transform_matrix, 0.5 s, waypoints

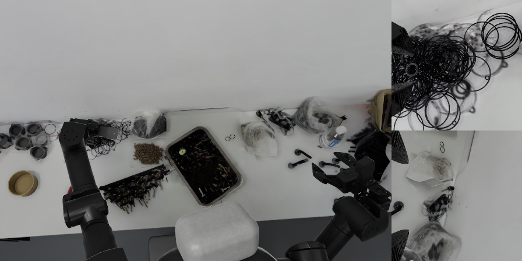R 374 -450 223, 76 30 -58, 36 -93 -1, 92. L 600 457 31, 25 10 -96, -95 21 -23, 39. Camera 78 37 1341, 36 -2 -93, -7 -100 0
right matrix: 0.543 0.358 0.759 0.374 0.197 -0.933 0.300 -0.450 0.816 -0.013 -0.578 0.223; gripper: 0.092
left matrix: -0.182 -0.950 0.255 0.600 -0.972 0.212 0.096 0.457 -0.145 -0.230 -0.962 0.031; gripper: 0.039

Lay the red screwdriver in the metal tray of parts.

left matrix: -0.182 -0.949 0.257 0.596 -0.972 0.213 0.097 0.458 -0.147 -0.232 -0.962 0.047; gripper: 0.040
